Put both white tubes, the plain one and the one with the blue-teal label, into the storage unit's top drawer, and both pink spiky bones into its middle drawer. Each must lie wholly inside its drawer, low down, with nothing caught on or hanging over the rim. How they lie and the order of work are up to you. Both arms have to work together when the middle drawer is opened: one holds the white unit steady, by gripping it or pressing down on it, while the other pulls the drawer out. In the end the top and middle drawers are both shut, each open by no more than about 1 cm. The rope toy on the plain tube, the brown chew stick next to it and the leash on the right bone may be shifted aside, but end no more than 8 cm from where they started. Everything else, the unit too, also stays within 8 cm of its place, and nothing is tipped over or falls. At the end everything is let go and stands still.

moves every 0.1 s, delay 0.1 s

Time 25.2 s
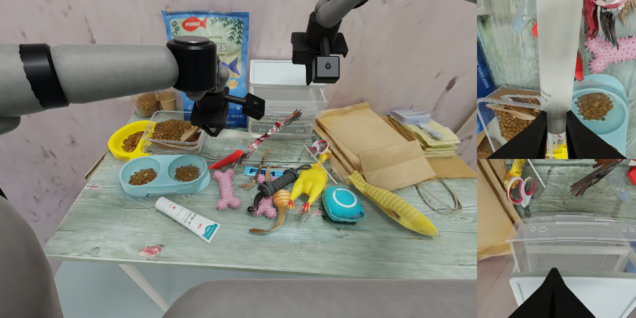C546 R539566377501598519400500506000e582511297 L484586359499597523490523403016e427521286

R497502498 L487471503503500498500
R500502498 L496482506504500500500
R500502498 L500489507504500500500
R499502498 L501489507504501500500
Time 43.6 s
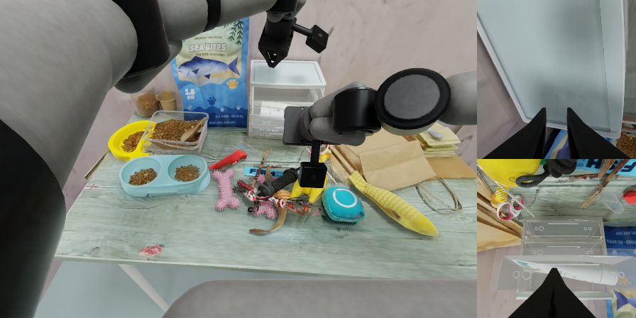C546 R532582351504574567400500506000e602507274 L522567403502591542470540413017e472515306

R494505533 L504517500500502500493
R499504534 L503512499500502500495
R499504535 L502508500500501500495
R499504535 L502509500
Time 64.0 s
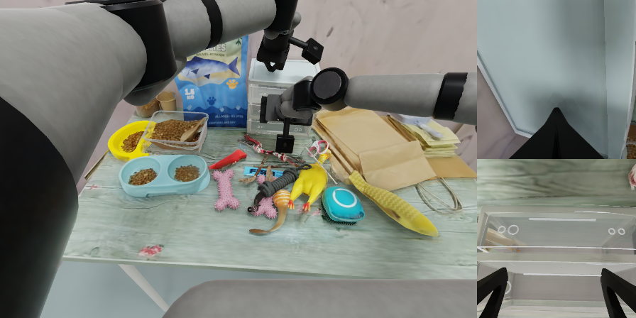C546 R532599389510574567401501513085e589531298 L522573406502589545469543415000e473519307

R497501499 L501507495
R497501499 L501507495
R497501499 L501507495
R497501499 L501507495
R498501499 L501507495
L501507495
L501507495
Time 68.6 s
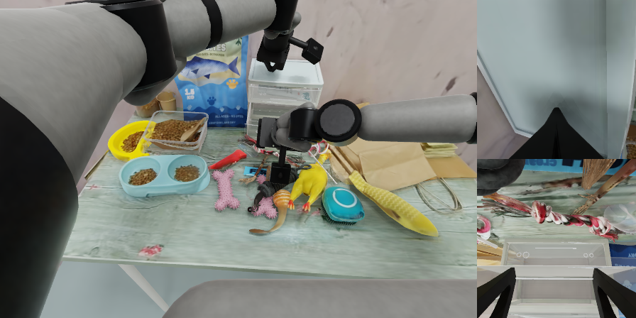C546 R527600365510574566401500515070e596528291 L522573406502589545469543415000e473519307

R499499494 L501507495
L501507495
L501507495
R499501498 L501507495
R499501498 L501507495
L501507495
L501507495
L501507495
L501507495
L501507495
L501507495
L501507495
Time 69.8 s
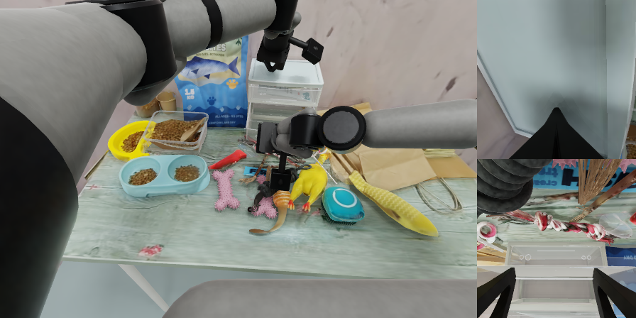C546 R526600362509574566401500514070e597528290 L522573406502589545469543415000e473519307

L501507495
L501507495
R500500500500500500514 L501507495
R500500500500500500511 L501507495
R501501501500500499506 L501507495
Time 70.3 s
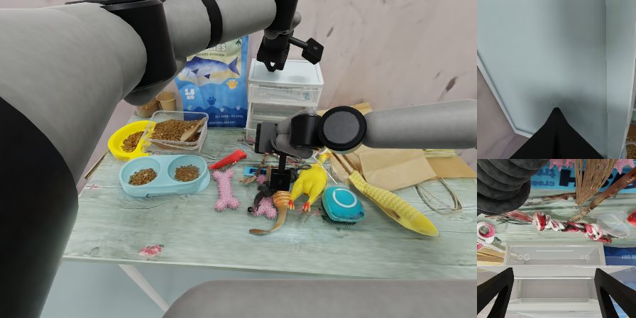C546 R526599361508574566401499514077e597528290 L522573406502589545469543415000e473519307

R504501502 L501507495
R503501502 L501507495
R504501502 L501507495
R501492489500502500500 L501507495
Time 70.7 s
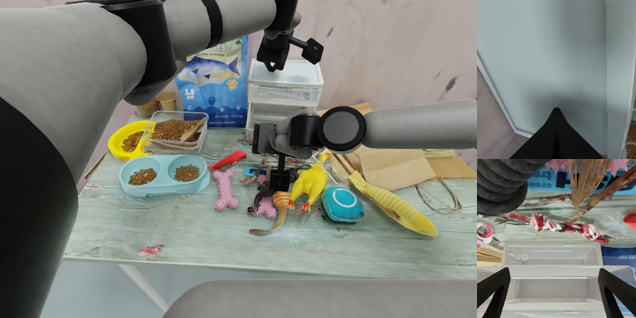C546 R525599361508574566401499513080e598528290 L522573406502589545469543415000e473519307

R498483476499503501500 L501507495
R497483469494510507495 L500494492
R504489474490518511495 L499481489
R506495478488521512492 L484475478
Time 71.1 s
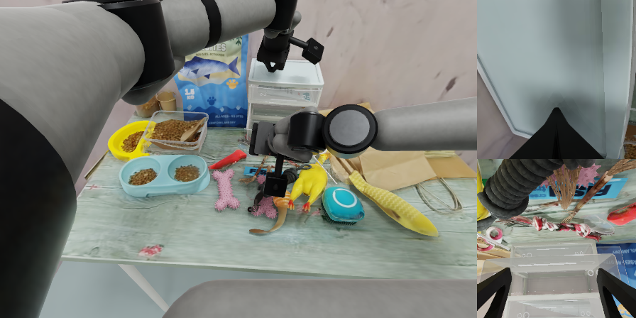C546 R523594352509578562403494522077e599526288 L523572404503591542469541414000e470518307

R503498479487520512492 L467471472
R503500479487520512492 L449470469504500501514
R503500479487520512492e501496498 L441472468505502502506
R503500479487520511492e501494498 L441480466504511506505
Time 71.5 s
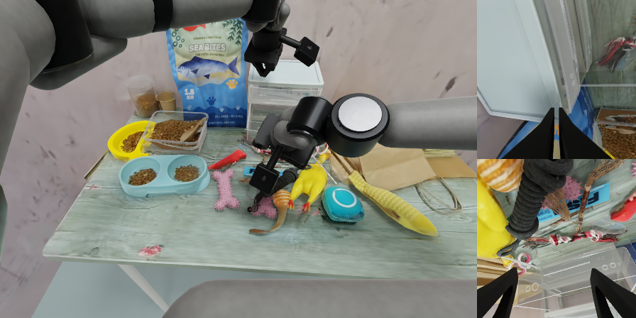C546 R524593344509589544415483551064e601527287 L512568389504592539464538415006e455510299

R502496483489519511492 L448485464504519509500
R500497484491515510492 L454490469504522510511
R503501485491513508492 L459491474505523510509
R503503489493507504492e500491497 L463492475505523510513
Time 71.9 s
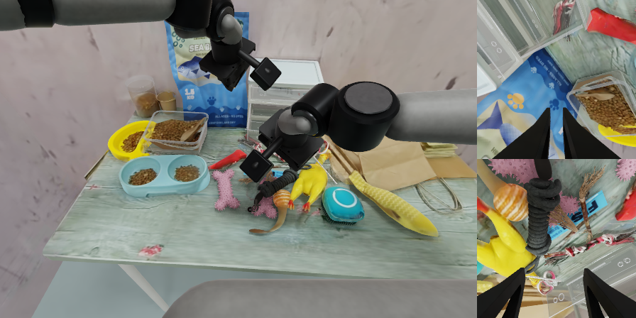C546 R524591338504595531433480571051e602526286 L494568373504592539437532430013e437503284

R502501496497503501500e497486498 L465494474504524510509
R502497503 L466494475504524510512
R501499501 L465494476505524510508
L466495475505524511512
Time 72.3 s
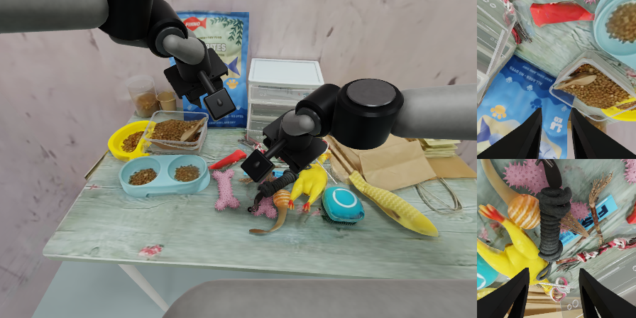C546 R525591336503596526437482575045e602524285 L480570361505592539412522458028e428500271

L467496474504524511509
Re497491499 L468496474504524510512
Re496489499 L468496475504524510509e489500471
R501499502 L472496479503520509510e490501475
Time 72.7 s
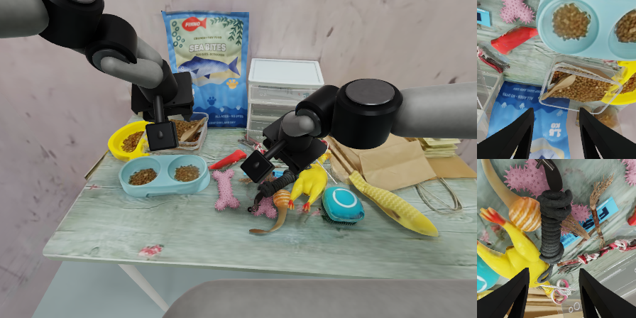C546 R525592336503597525437482576045e601523285 L467573349504592539400507494042e424499260

L478496483503517507506
L488495492502509503500
L496492500
L500492503
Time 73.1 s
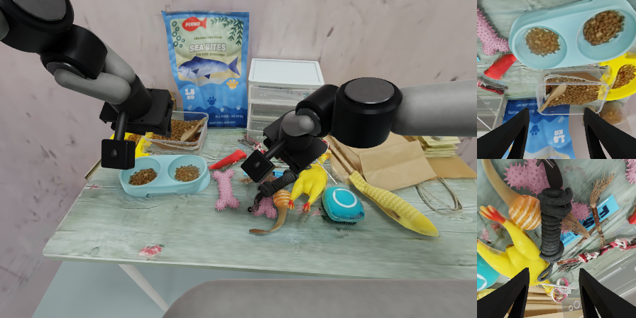C546 R525592336503597526437482576045e601521285 L459575342504592539401499513049e421500254

L501491503
L501491504
L500493503
L501495502
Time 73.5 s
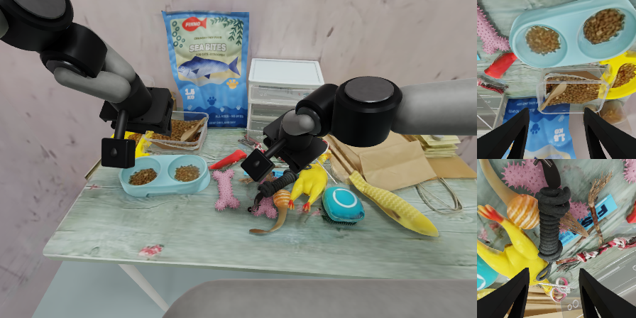C546 R525592336503597526437482576045e601521285 L459574342505592539401499513049e421500254

L500497501
hold
hold
hold
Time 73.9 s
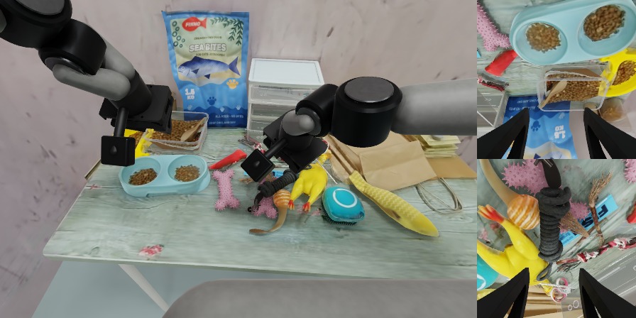C546 R525592336503597526437482576045e601522286 L459573343505592540401499513049e421500253

hold
R500513501
R501526503
R502534504500501500495
R501534505500502501495
R499527505
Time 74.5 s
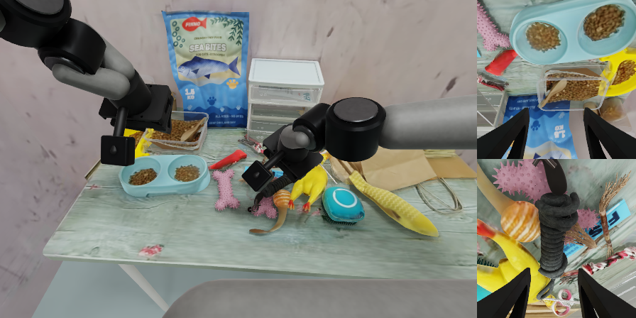C546 R526601338503597526438482576041e600525287 L459573343505592540401499513049e421499253

R500521504e495509506
R500518505e495507505
R500518505
R498510503500500500495
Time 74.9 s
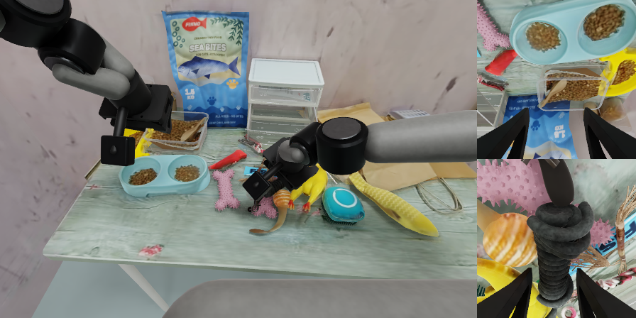C546 R527610340503596526439481577040e598530290 L459573343505592540401499513049e421499253

R498504500500499500495
R499500500501499500491
R500500500501500500491
R500500500500500500491
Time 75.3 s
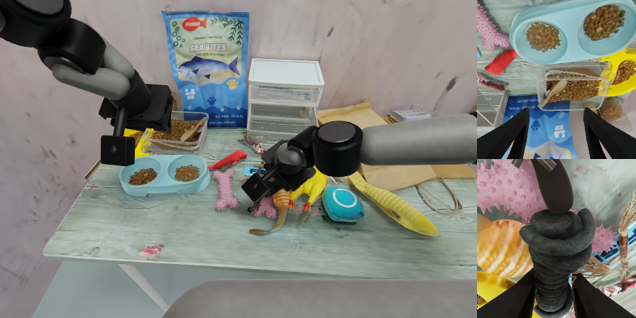C546 R526612340503597526439482577029e598531290 L459573343505592540401499513049e421499253

R500500501500500500491
R500500500500500500491
R500500499500500500491
R500500500500500500491
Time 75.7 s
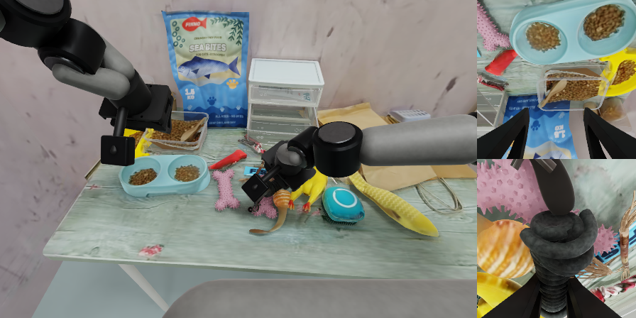C546 R526612340503597526439481577019e598531290 L459573343505592540401499513049e421499253

R500500500500500500492
R500500500500500500495
R500500500500500500495
R500487496500500500505
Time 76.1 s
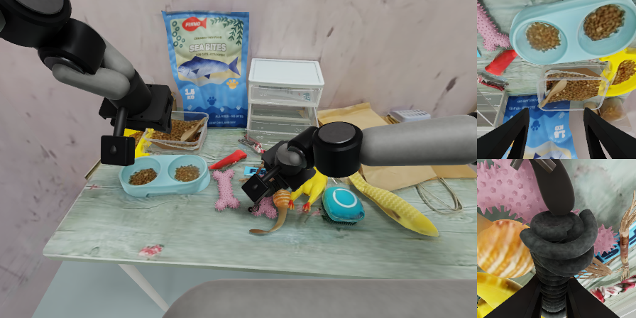C546 R526612340503597526439481577018e598531290 L459573343505592540401499513049e421499253

R499473492
R501463491
R505460494
R522467492 L513505494
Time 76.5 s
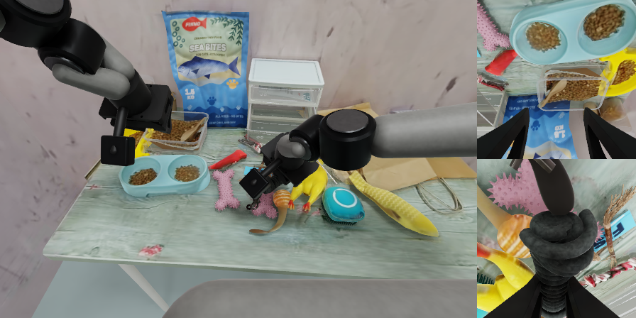C546 R525602337502597526438481576018e600525287 L459573343505592540401499513049e421500253

R536474492 L526510489
R556484493e525467448 L542517482500502500500
R565490495e522467440 L548520481
R570490496 L554521478
